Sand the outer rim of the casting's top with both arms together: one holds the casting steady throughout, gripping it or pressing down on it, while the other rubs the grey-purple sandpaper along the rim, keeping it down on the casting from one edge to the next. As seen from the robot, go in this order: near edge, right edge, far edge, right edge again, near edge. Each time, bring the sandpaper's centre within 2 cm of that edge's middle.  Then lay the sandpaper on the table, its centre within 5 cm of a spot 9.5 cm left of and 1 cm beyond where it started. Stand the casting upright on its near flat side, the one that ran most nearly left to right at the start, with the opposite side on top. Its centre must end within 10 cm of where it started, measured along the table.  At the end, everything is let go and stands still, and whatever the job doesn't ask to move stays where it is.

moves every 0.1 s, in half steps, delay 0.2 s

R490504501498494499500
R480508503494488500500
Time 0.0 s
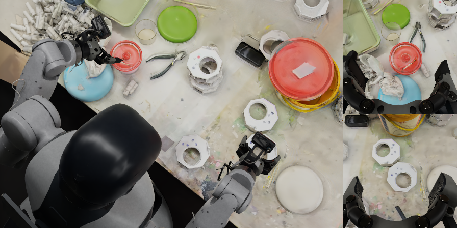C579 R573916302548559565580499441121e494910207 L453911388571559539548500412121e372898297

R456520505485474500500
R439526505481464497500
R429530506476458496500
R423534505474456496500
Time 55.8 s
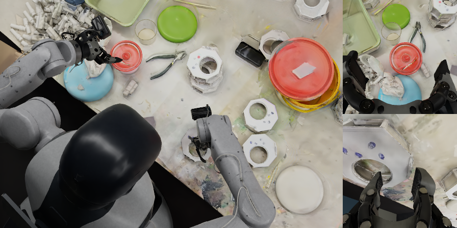C579 R533959307502600491598499519055e554862245 L453911388571559539548501412120e347875313

R500516500
R500514500
R498514500
R498512500e497494511
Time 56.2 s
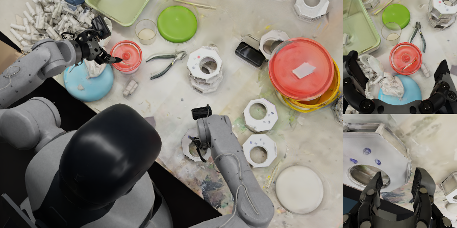C579 R533961307502600492598499518055e554862246 L453911388571559539548501412120e347875313

R500508498498498500460e498492509
R504500501500498500460
R503498503500500500460
R500498502500500500463
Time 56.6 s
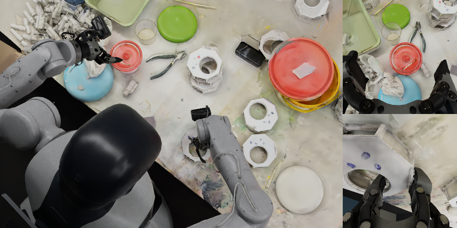C579 R533963307502600491598500519040e553862247 L453911388571559539548501412120e347875313

R500498502500500500463
R500498502500500500463
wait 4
R500492500
R500484500
R501474504516496496490
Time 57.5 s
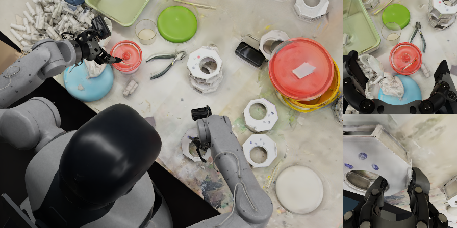C579 R533963307502600491598500519037e553862246 L453911388571559539548501412120e347875313

R503470505531492490490
R502468500534488489490
R501472496532488490490
R501476496532490490490
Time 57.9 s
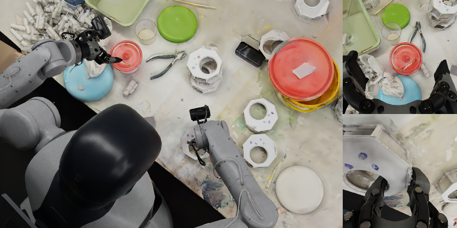C579 R533958309506600505597493523037e556859241 L453911388571559539548501412120e347875313

R501478496534490489490
R501482496534490489490
R500484494532490490490
R500486494532490490490
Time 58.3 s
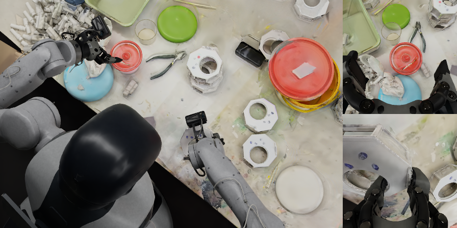C579 R533952310513594531594478527037e560857230 L453911388571559539548501412120e347875313

R498488492533490492490
R498490490531490492490e495516439
R498492490531492490490e493518442
R498492490533492492490
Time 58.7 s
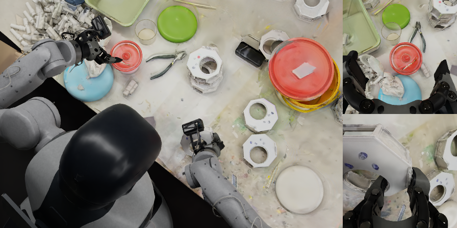C579 R534948311517582555589464527037e560857219 L453911388571559539548501412120e347875313

R495494489533490492490
R497500488531492490490
R496502491531492490490
R498504490532490490490
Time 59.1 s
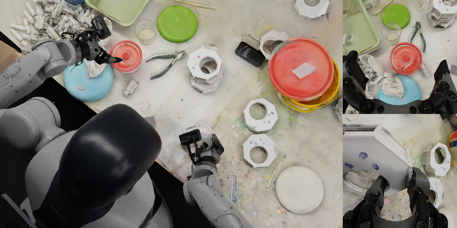C579 R533944312518564575584451522037e559860210 L453911388571559539548501412120e347875313

R499506488532490490490
R499510488531490490490
R496512491531490490490
R496512491531490490490e474548480
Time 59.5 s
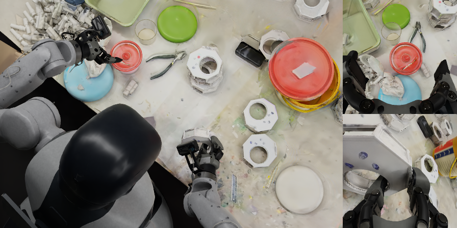C579 R533943312516542590579440514038e556865206 L453911388571559539548501412120e347875313

R494512493532490490490e468554479
R499514490532492490490
R496518491532490490490
R495520495517494496490
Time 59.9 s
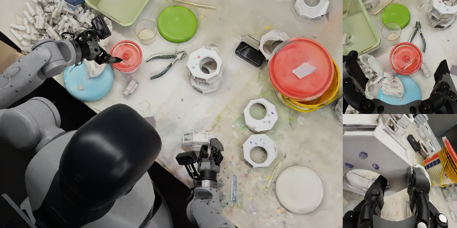C579 R533943311511517598573431504038e552873203 L453911388571559539548501412120e347875313

R495522495e479526489
R495512497e481518482
R499510496
R501508496
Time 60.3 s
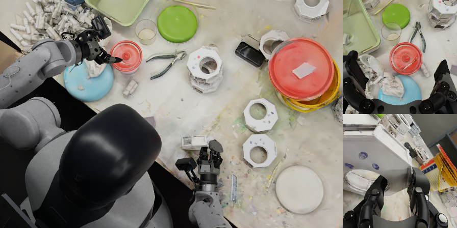C579 R532946311507506600570429499038e548880204 L453911388571559539548501412120e347875313

R497504497
R497504497
R497504497
R497504497
R497502497
R497502497
R497502497
R498502499
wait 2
R500502498500500500517
R500502498500500500517
R500502498500500500515
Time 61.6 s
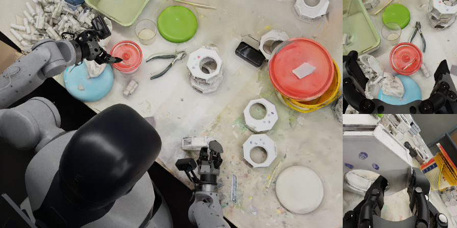C579 R532946311508506600570429498038e547881202 L453911388571559539548501412120e347875313

R502496501
R503496503
R502498501
hold
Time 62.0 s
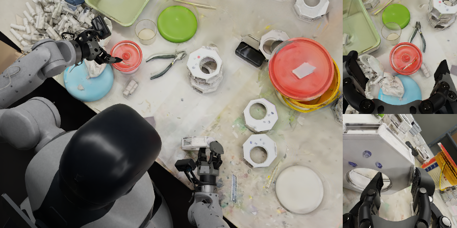C579 R532947310508506599571429499053e546881202 L453911388571559539548501412120e347875313

R501498487
R501498473
R501502454
R498504443
R497496439490500501514e491474440
R499488440484500500514e495458431
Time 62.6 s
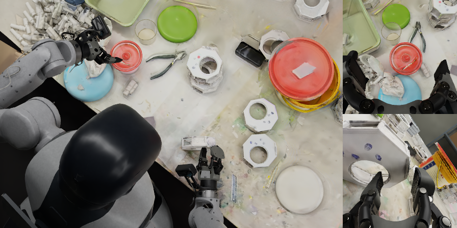C579 R532946305508505600570429498053e546879198 L453911388571559539548501412120e347875313

R505472447480502501531
R502466452473502501523
R502466468479500499522
R505474480487500499510
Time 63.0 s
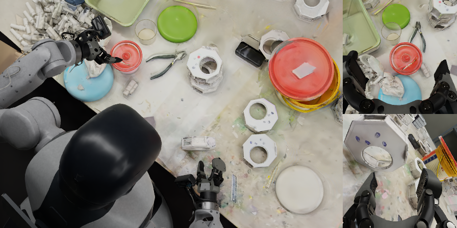C579 R531944294508518598571430508081e546871187 L453911388571559539548501412120e347875313

R504488491496500499505
R501496498
hold
hold
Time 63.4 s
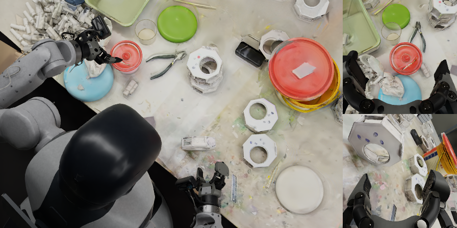C579 R532940290508526596570430513096e547863182 L453911388571559539548501412120e347875313

hold
hold
hold
hold
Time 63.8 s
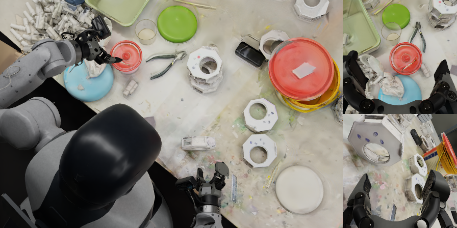C579 R532940290508526596570430513096e547863182 L453911388571559539548501412120e347875313

hold
hold
hold
hold
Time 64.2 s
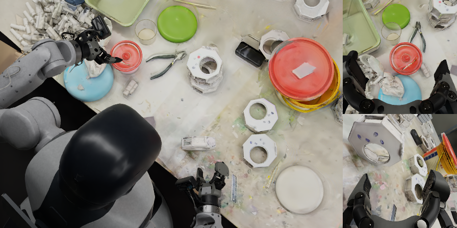C579 R532940290508526596570430513096e547863182 L453911388571559539548501412120e347875313

hold
hold
hold
hold
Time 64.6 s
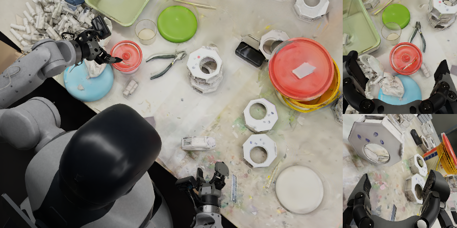C579 R532940290508526596570430513096e547863182 L453911388571559539548501412120e347875313

done
